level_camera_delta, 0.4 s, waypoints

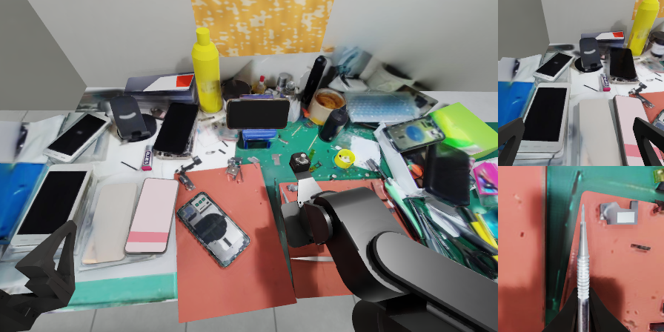R 120 400 126, -7 96 27, 97 0 26, 9. L -250 274 62, -8 35 93, 100 0 8, 99. Camera 422, 6 85 52, 100 -7 0

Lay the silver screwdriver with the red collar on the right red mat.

R500501501500502500514
